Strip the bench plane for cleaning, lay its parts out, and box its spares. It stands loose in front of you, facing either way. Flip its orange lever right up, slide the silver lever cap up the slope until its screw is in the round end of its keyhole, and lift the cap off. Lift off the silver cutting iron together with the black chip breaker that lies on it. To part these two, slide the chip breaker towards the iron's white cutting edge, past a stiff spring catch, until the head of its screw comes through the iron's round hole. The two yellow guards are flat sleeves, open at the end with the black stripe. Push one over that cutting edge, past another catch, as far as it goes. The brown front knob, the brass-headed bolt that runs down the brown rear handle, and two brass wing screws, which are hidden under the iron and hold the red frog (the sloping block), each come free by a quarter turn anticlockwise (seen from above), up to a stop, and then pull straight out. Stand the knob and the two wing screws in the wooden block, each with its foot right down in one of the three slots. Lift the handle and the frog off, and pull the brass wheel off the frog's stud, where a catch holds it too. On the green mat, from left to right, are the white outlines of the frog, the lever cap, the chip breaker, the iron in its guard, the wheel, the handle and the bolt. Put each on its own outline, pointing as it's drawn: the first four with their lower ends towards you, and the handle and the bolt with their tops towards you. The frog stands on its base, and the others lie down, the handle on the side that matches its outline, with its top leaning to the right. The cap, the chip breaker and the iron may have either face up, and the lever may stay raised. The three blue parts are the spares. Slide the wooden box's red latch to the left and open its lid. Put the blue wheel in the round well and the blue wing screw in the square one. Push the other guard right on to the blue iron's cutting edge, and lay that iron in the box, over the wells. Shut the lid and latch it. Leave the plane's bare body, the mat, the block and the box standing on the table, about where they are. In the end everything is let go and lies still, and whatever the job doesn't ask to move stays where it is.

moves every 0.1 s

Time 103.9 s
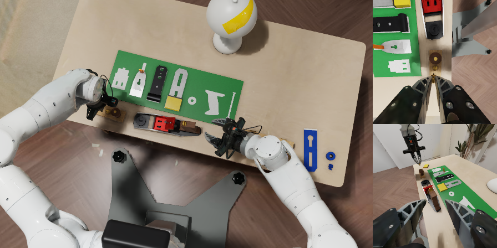C578 R515805311431559541557510582049e585733217 L419826335501600501470501405005e377724279

R513492506498489501500 L473518506
R512493505498490502500 L481521504500501501496
R511495506498492501500 L486520502
R507496505499494501500 L490515501
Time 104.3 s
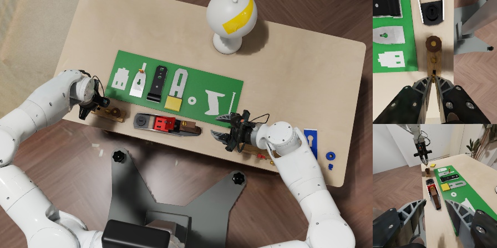C578 R519803312424559529544514589049e584732224 L412833337501600501469501405005e376727279

R507496504499493502500 L495513501e499510501
R507497502498491503500 L499512501
R508497504499492502500 L500510500
R507498503499494502500 L499508500
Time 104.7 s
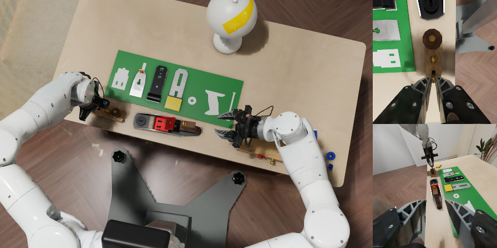C578 R522801312419556518533517593049e582732230 L411838337500600500469500405005e376730279

R504498502499496502500 L500506501
R505498502499495502500 L500503501
R505496502499493503500
R507496504499492504500
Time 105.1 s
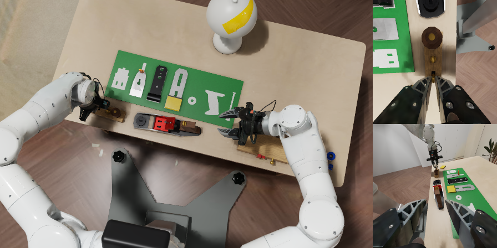C578 R523800313416553509523520595049e579733235 L411839337500600500469500405005e377730280

R505498503499495502500
R503501503
hold
hold
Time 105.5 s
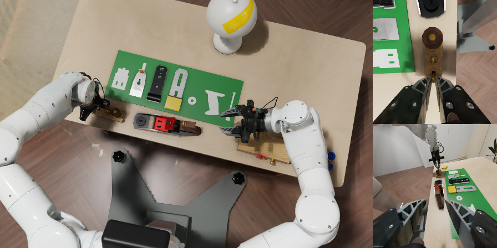C578 R524800313415552507520520596049e578734238 L411839337500600501469501405005e377730280

hold
L501502500
L501504499
L501504499
L500504499
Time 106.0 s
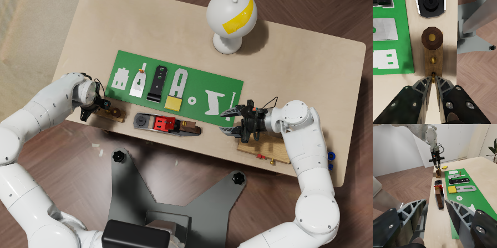C578 R524800313415552507520520596049e578734238 L412840337500600501469501405005e377731280

L500504500
L500505500
L500506500
L500506499
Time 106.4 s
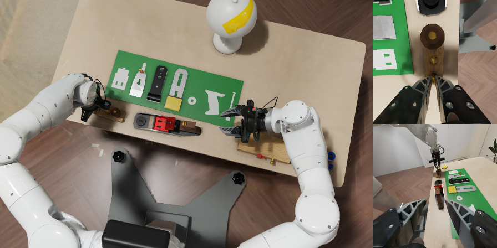C578 R524800313415552507520520596049e578734238 L412842337500600501469501405005e378732281

L500505499
L500504499
hold
hold
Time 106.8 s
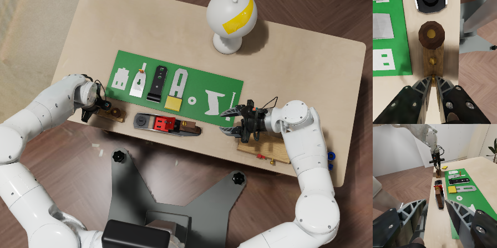C578 R524800313415552507520520596049e578734238 L412843337500600501469501405005e378733281

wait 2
L500500500500500500514
L500500500500500500512
L500500500500500500509
hold
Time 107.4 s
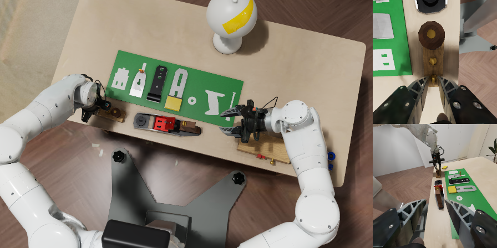C578 R524800313415552507520520596049e578734238 L412843337500600501469501405015e378732281

hold
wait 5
L500492500500500500540
L500485500500500500540
L504477500500500500533
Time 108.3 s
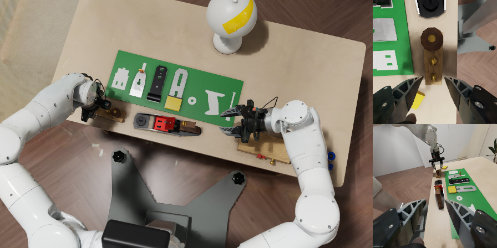C578 R524800313415552507520520596049e578734238 L412839336500600500469500405052e377731280

L508473498500499499514
L523471495501498498505
L535470492500497497500
L539476491499499497500
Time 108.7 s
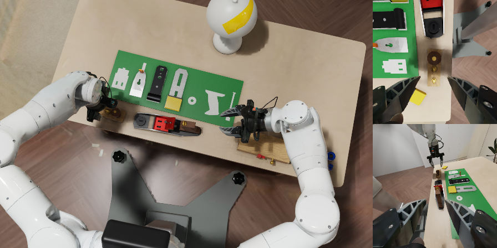C578 R524800313415552507520520596049e578734238 L422829334503600500472501404061e377727279

L536483493500500497500
L531488492500499498500e504502503
L531490492e506504505
L535492491500499498500
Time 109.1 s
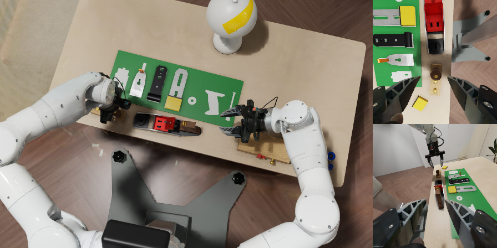C578 R524800313415552507520520596049e578734238 L435824331505600500475501403061e380726281

L533493490499499497500
L532494491
L534495491500499498500
L533496491
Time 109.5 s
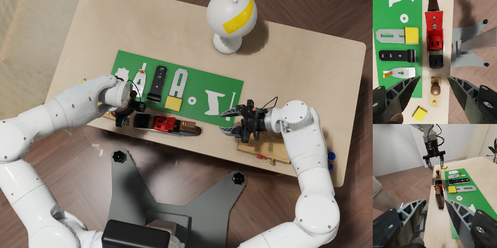C578 R524800313415552507520520596049e578734238 L449821327508600500476502403061e385727285

L532497491499499498500
L535498491
L532498492499499498500
L532499492499498498500
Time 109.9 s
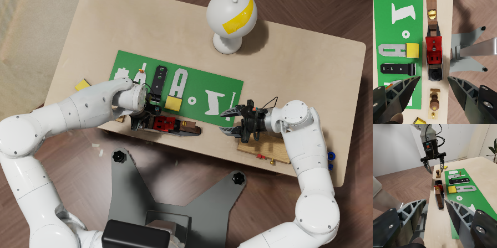C578 R524800313415552507520520596049e578734238 L462820324511599498478501402061e391728288

L529501493
L527501493500500498500
L520501495
L515503496500499499500
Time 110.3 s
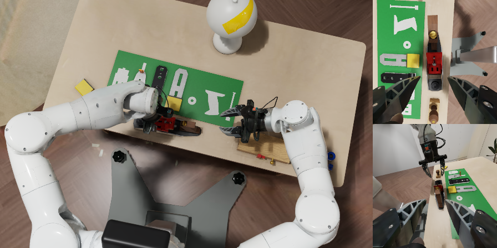C578 R524800313415552507520520596049e578734238 L472821322513599499480501402061e396730290

L513505497
L510505497
L508504498499499500500
L507503498e508495502
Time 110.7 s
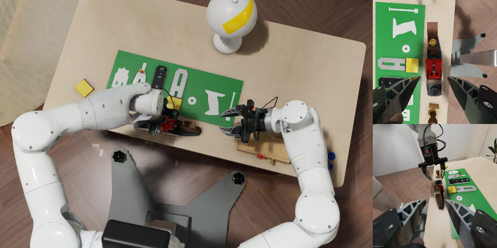C578 R524800313415552507520520596049e578734238 L476823320513599498481500402061e399732291

L507503499e507494502
L505502500501500500500
L505502499
L504502498
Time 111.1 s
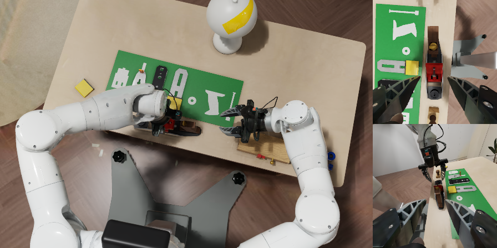C578 R524800313415552507520520596049e578734238 L478824320514599498481501402061e402731292

L502501499
Le502494500
Le502494500
hold
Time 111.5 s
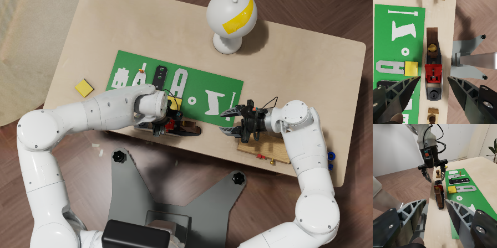C578 R524800313415552507520520596049e578734238 L479824320514599498481501402061e403730292

hold
hold
hold
L502511500
L503519499
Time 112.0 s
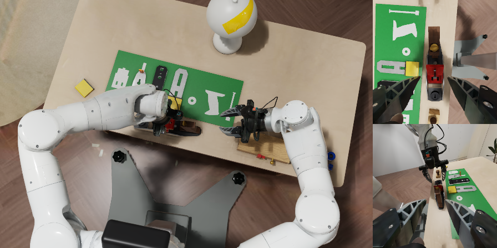C578 R524800313415552507520520596049e578734238 L479826320514599499481502402061e403731292

L503520496
L502516498
L502513499
L501511499e508499502
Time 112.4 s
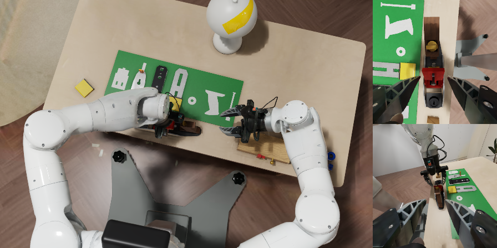C578 R524800313415552507520520596049e578734238 L480832319514599498481501402061e405735293

L501509499e508497502
L500508501
L501508501
L502508499
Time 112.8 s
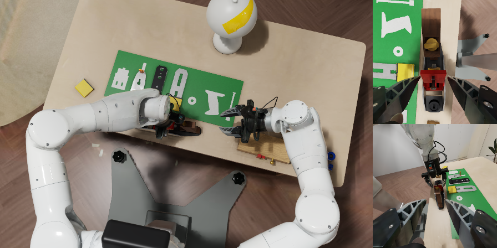C578 R524800313415552507520520596049e578734238 L480835320514599498481501402061e407735293

L501508499
L501505499
L500502499e504496501
Le504495501
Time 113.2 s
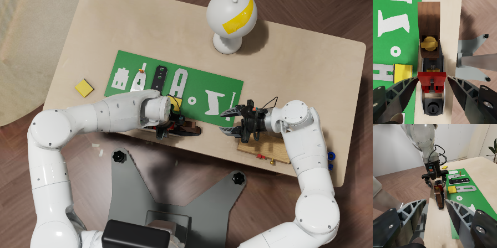C578 R524800313415552507520520596049e578734238 L480837319514599498481501402061e408735293

hold
hold
hold
hold
hold
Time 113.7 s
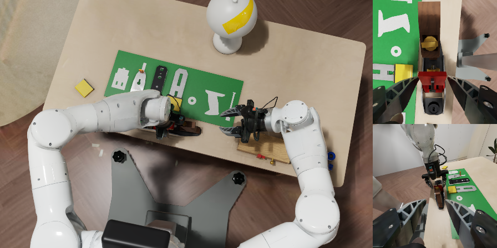C578 R524800313415552507520520596049e578734238 L480837319514599498481501402061e408734293

hold
hold
L500500500499499500470
L500500500499499500470
L500500501500500500482
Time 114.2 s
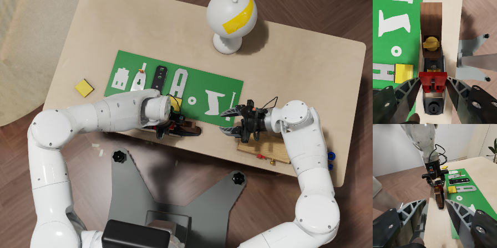C578 R524800313415552507520520596049e578734238 L480837320514599498482501402044e408734294

L500500500500500500488
L500500500500500500488
L500500499500500500488
L500496500
L500492500
L500485501
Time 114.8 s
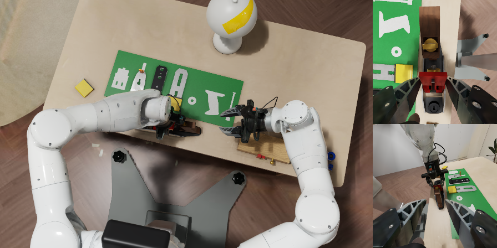C578 R524800313415552507520520596049e578734238 L480835319513599498481500402044e408733293

L500479501
L501475501
L501473502
L501483503e500484498
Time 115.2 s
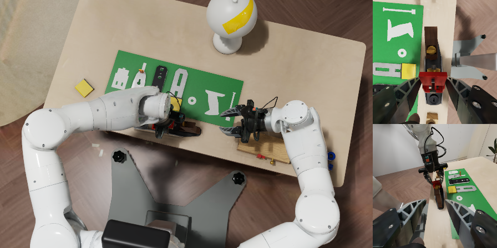C578 R524800313415552507520520596049e578734238 L480827319514599497481500402044e407728293

L501493503e502490499
L499499502
hold
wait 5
R488500501502496501500 L498488497
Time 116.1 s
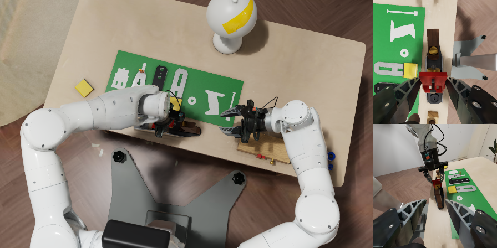C578 R524800314415552506519520596049e577734239 L480825319514599498481500402044e406726292

R477500503504491502500 L496477494500499499490
R468500504505488502500 L497478496501496493490
R466500505506488503500 L499486498502494488490
R470500503505490503500 L498493497501495489490
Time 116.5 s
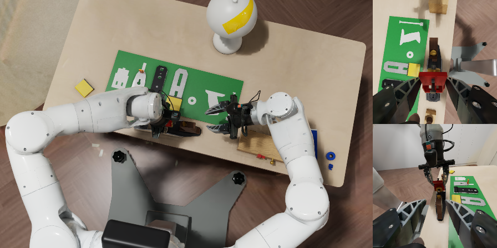C578 R511800315413549496503513599049e572736246 L480818318524597501487504401044e397724290

R470500503505490503500 L499493496501495489490e475500491
R467499504506489504500 L499492497501494488490e473500489
R470500504505490504500 L497492498501495490490
R472501504505491504500 L498492497501495488490
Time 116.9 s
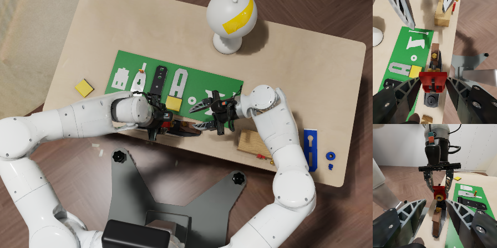C578 R499800316412545487488505599049e566738254 L480815317539592505495508400044e387726286

R473500505505491505500 L499491497500494487490
R477499503504492504500 L497494497499495490490
R490501502502497501500 L499492497500495488490
R498500501 L499489497500494484490
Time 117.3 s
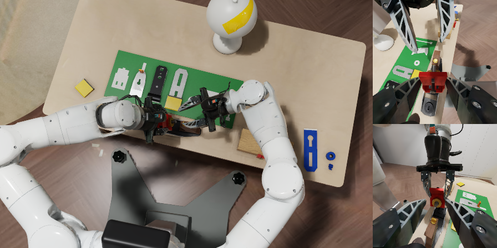C578 R492799317411542482479500598049e561741258 L480811316555583509504508400044e377729280

L497489496499493482490
L498489496499493483490
L498494497499496490490
L498495497499497491490
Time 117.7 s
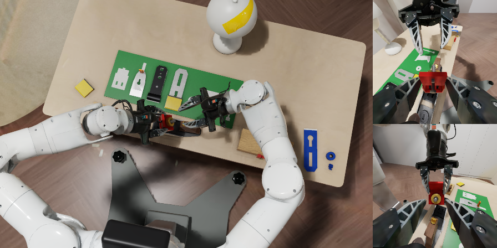C578 R492799317411543482480500598049e561741258 L479807315570571513513506401044e368733273

L499493498499496489490
L497494498498496489490
L498496498499498494490
L498496499499498494490
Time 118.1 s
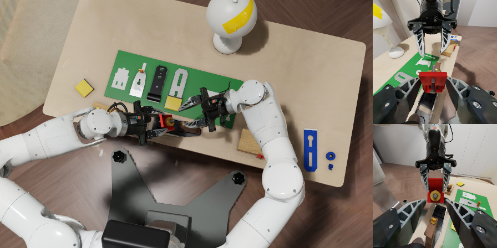C578 R492799317411543482480499598049e561741258 L479805314577562515517503402044e365735269

L500493498499497490490
L498495498498497491490
L498498498499498495490
hold
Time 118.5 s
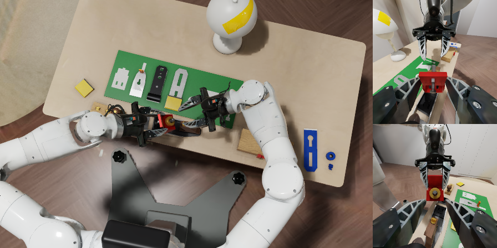C578 R492799317411543482480499598049e561741258 L479803314582554517521500402044e363737266

hold
hold
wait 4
R493504498500500501500
R487508497500500502500
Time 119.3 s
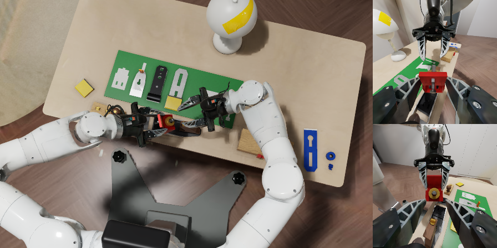C578 R491800318411542483480499598049e561741258 L479803314583554517521499402044e362737266

R486509495
R488507496
R490505497
R491505497
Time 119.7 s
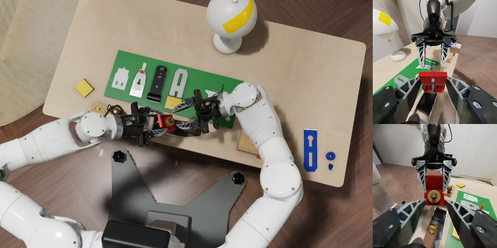C578 R486802317411541482480499598049e560742259 L479803314583554517521499402044e362737266

R492505497
R492505497
R492505497
R493504497
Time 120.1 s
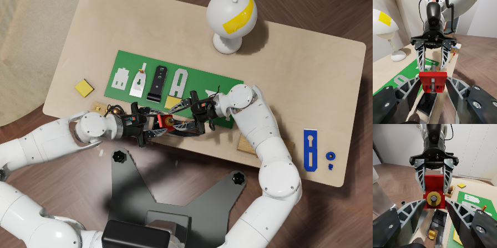C578 R483803316411541482480499598049e559743259 L479803314583554517521499402044e362737266

R496503497
R498502498
R499502499
hold
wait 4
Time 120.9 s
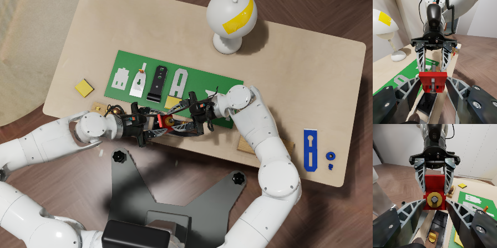C578 R482804315411541482480499598049e559743259 L479803314583554517521499402044e362737266

hold
hold
R500500500500500501470
R500500500500500501470
R500499500500500500482
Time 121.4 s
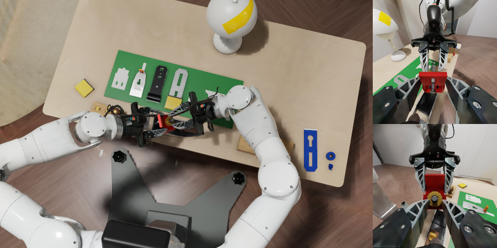C578 R483805315410541482480499598032e559743259 L479803314583554517521499402044e362737266

R500499500500500500488
R500499500500500500488
R500499500500500500488
R503496500
R505493501
R507491502
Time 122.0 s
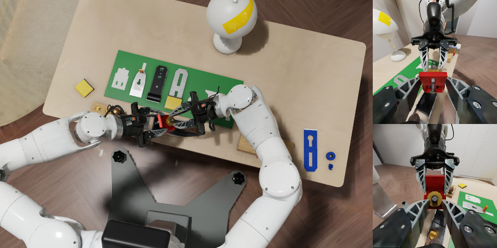C578 R484803315411541482480499598032e560742259 L479803314583554517521499402044e362737266

R508490502
R509489503
R510488504 L498502501
R511486504 L499502501
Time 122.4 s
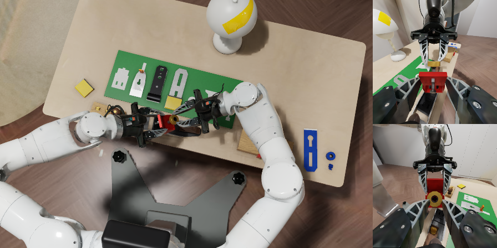C578 R487799316411541481479500598032e561741258 L479803314583554517521499402044e362737266

R512486503
R508491503
R503496502
hold
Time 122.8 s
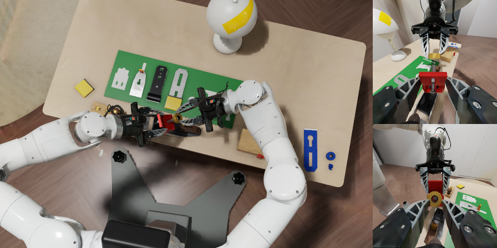C578 R490796317411541482480499598032e561739258 L479803314583554517521499402044e362737266

hold
hold
hold
R503508507499502496490 L492503510497499502490
R506516513499503492490 L483507521495497504490
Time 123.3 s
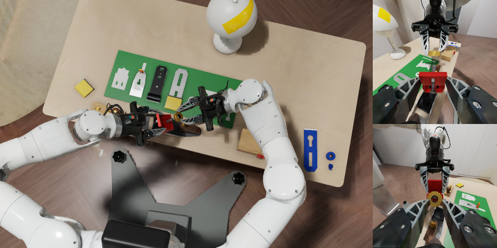C578 R490798318412544483481501598032e561739258 L476804316581556516522497402044e363737266

R507522516499504489490 L478507530495494505490
R507523517499505489490 L479507529495494505490
R507523517499505489490 L479507529494495505490
R505515510499503493490 L488503518497497503490
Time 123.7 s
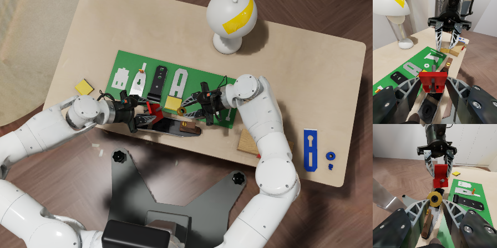C578 R493806325418556487488505599032e556739262 L468808327576563517529491405044e364736268

R504515510500503493490 L487503520497496503490
R507521514500505490490 L483507523494494505490
R507523515499505489490 L478508530494492506490
R505514509499503493490 L488503518496496503490
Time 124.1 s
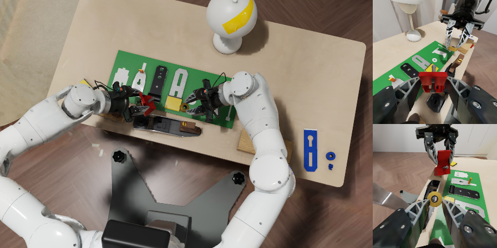C578 R495813330425565492495506600032e553740264 L461811335570569518537486408044e366736270

R504517510500504493490 L487504518496495504490
R507525515500506490490 L483508523493492506490e507504508
R506525514499505490490 L482507525494492506490e508505508
R508527515500507489490 L484507523494491506490
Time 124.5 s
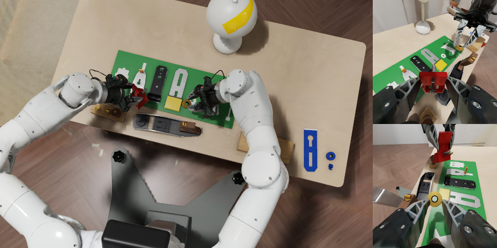C578 R498821336433574497504507600032e548741266 L454815344562576519548482414044e369736273

R509531517501508487490 L482509524493490507490
R506524511500506490490 L487506520495492505490
R505525511500506490490 L487506519495491505490
R508531515501508488490 L486508519493489507490
